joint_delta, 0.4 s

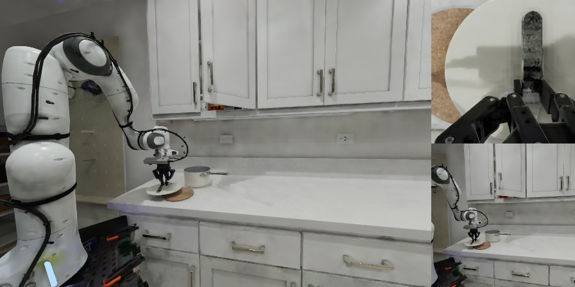R joints 15 1 16 -146 -1 148 -14, 398 238 68, 2 1 -100, -70 72 -1, 22. Camera 153 -599 350, 61 79 -5, 79 -61 -2

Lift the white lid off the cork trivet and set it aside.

R539536533556485484568478
